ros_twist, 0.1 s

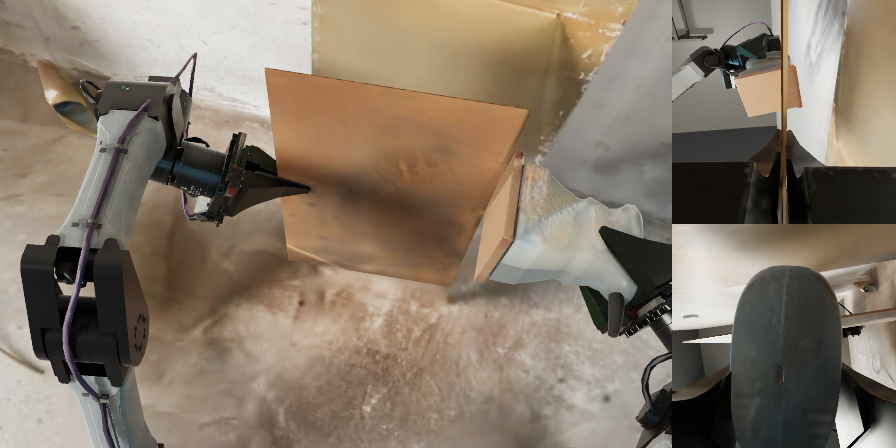R 368 -202 308, 72 69 0, -14 15 -98, 63. L 378 137 257, 11 -94 -33, 99 11 3, 2. Camera 3 -18 1029, 40 12 -91, 28 -96 0

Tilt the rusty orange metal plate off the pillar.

right_twist: {linear: {x: -0.007, y: 0.003, z: 0.092}, angular: {x: 0.00, y: -0.05, z: -0.03}}
right_gripper: {position: 0.022}
left_twist: {linear: {x: 0.000, y: 0.000, z: 0.000}, angular: {x: 0.00, y: 0.00, z: 0.00}}
left_gripper: {position: 0.000}
